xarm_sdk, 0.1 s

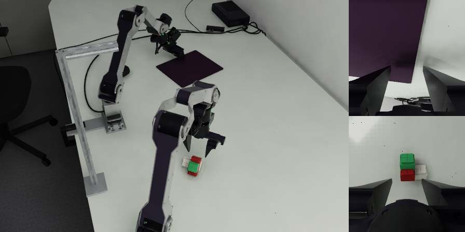R 228 -39 87, -6 -7 -100, -74 68 0, 57. L 402 628 16, 60 8 -80, -30 94 -13, 53. Camera -88 -726 955, 24 69 -68, 95 -32 0
right.set_servo_cartesian([227.8, -38.8, 87.0, -179.9, -5.3, -132.6])
right.set_gripper_position(552)
left.set_servo_cartesian([401.8, 628.2, 15.7, -170.8, 36.2, -156.7])
left.set_gripper_position(513)

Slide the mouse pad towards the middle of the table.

right.set_servo_cartesian([227.8, -38.9, 86.9, -179.8, -5.2, -132.6])
right.set_gripper_position(540)
left.set_servo_cartesian([408.2, 602.2, 11.0, -170.7, 35.2, -158.3])
left.set_gripper_position(506)
